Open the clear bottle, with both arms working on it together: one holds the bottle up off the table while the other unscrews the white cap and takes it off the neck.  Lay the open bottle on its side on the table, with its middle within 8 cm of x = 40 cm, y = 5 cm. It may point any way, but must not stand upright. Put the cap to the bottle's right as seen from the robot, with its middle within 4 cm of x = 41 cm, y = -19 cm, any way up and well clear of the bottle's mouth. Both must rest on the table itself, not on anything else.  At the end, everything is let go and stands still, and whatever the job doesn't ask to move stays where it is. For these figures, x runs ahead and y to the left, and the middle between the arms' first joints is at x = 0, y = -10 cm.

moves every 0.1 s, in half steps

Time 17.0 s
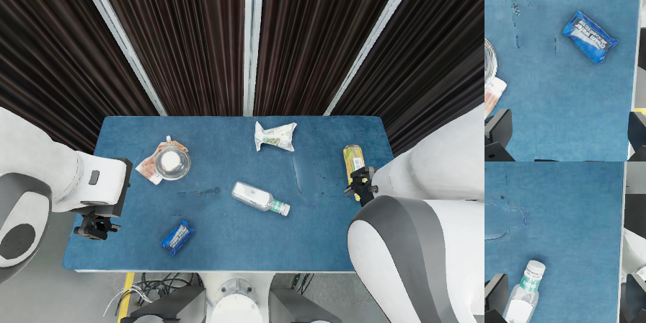C566 R565622270501600499498499400085e561538152 L438623275500600500497500400085e435538156

R501504504501500504500 L522508505
R501508509500500506500 L545514510500504500500
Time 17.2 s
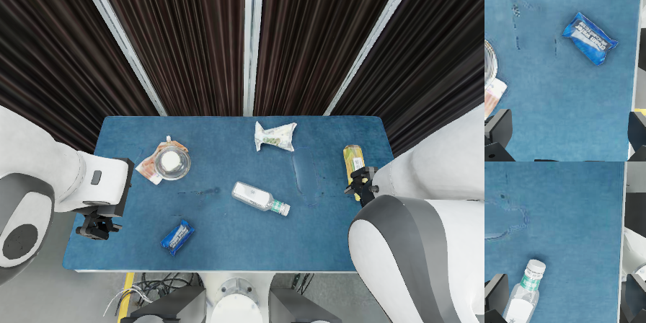C566 R565622271500600499497499400085e561538153 L440623275500600500497500400085e435538157

R503514516500500513500 L584530520500508500500
R504518522501500517500 L603538526500510500500
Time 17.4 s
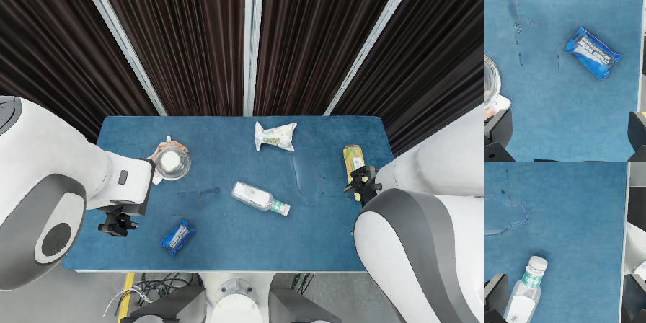C566 R565624272495600499497499400085e562537155 L449627277500600501493501400085e435536161

R502518526500500525500 L613544529500512500500
R502520526501500530500 L613544529500514500500
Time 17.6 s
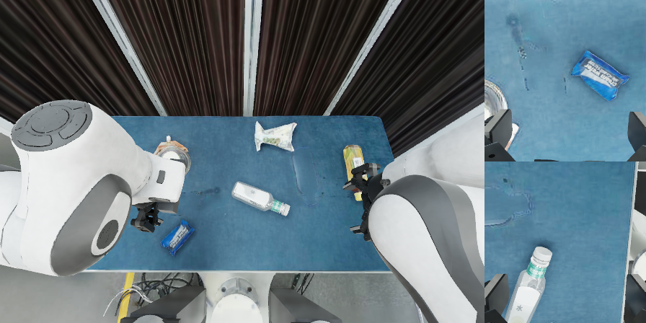C566 R566626274486599500497499400085e564536158 L461631280500600501488501401085e435534168

R502520528500500534500 L610546530498516499500
R504520526502500534500 L613548529498516499500
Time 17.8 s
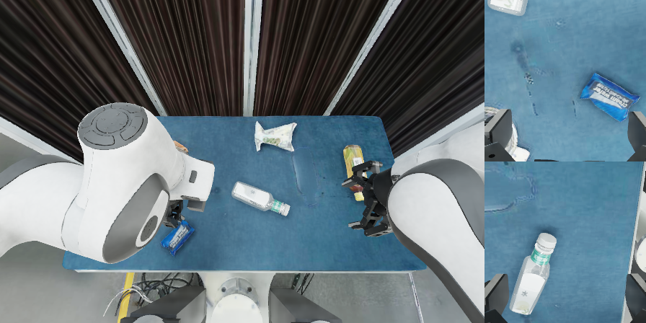C566 R566628277474596500497499400085e566534162 L473636282500600500482500402085e437531176

R504520526502500534500 L610550530500516500500
R504520528502500534500 L611552528500516500500
